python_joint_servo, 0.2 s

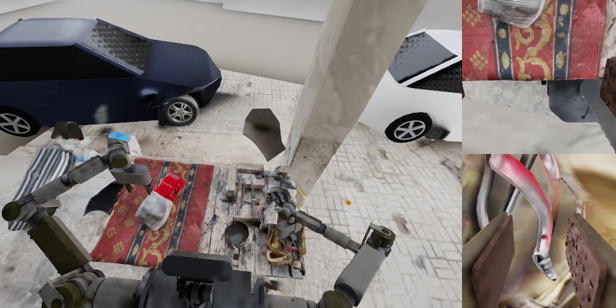R joints -23 45 -96 -102 -90 23, 403 -395 97, -23 -13 -97, -49 87 0, 30. L joints -30 38 -106 -114 107 -56, 414 369 488, 2 0 -100, -2 -100 0, 84. Camera -85 -65 1345, 67 3 -74, 9 -100 3
right.servo_j([-0.398, 0.778, -1.674, -1.783, -1.565, 0.401])
right.gripper.move(0.030)
left.servo_j([-0.521, 0.659, -1.846, -1.984, 1.859, -0.981])
left.gripper.move(0.084)

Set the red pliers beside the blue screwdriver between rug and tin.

right.servo_j([-0.400, 0.780, -1.652, -1.764, -1.553, 0.401])
